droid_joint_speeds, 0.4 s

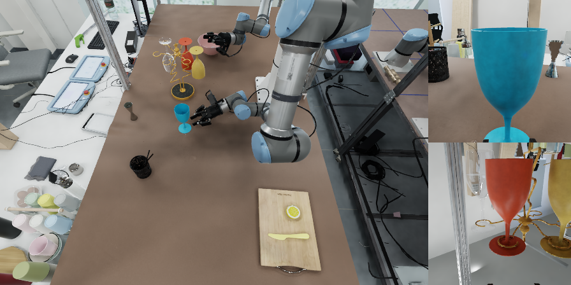R joints 15 -81 111 -149 312 -5, 450 -163 267, 74 59 33, -62 78 -1, 46. L joints -15 -110 -90 -99 -31 -106, 511 308 50, 89 31 -34, 32 -95 -1, 46. Camera 375 1109 1021, 1 -56 -83, -100 -3 1

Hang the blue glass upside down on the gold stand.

[0.00, 0.00, 0.00, 0.00, 0.00, 0.00, 0.48, -0.07, -0.04, 0.14, -0.19, -0.04, 0.11, 0.48]
